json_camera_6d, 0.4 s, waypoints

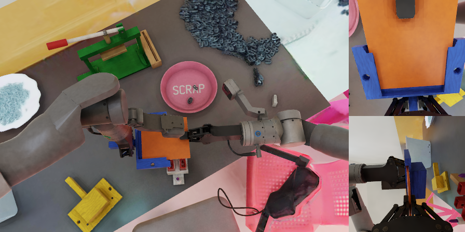R 19 48 710, -100 7 3, 5 32 95, 3. L -106 67 727, 6 32 95, 8 94 -32, 15. Camera 855, -6 -32 -95
{"right": {"position": [0.019, 0.048, 0.710], "rotation": [-0.056, -0.945, 0.324, 0.048, 0.321, 0.946], "gripper": 0.003}, "left": {"position": [-0.106, 0.067, 0.727], "rotation": [0.995, -0.092, -0.029, 0.078, 0.944, -0.322], "gripper": 0.015}}

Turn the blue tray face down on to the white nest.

{"right": {"position": [0.007, 0.048, 0.710], "rotation": [-0.058, -0.946, 0.319, 0.045, 0.317, 0.947], "gripper": 0.000}, "left": {"position": [-0.107, 0.067, 0.727], "rotation": [0.995, -0.091, -0.030, 0.077, 0.944, -0.322], "gripper": 0.000}}
